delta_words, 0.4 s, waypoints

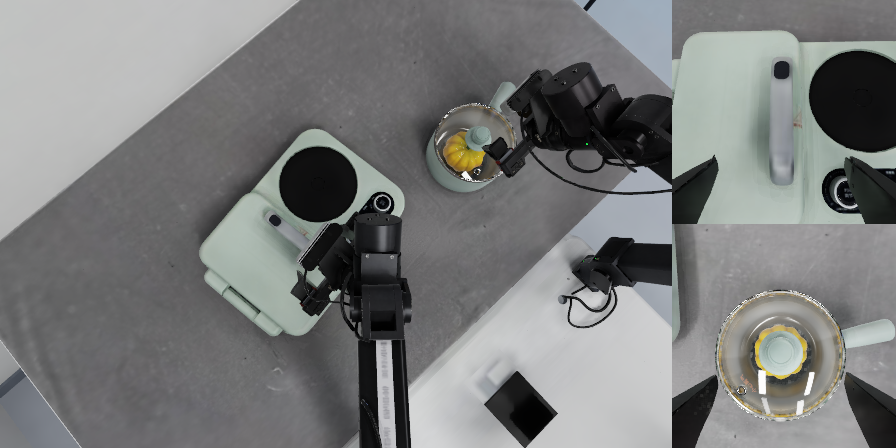R 292 716 281, -32 89 32, 71 1 70, 87. L -22 734 76, -46 81 35, 62 2 78, 87. Camera 909, 0 99 17, 100 0 0

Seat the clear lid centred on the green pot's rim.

done
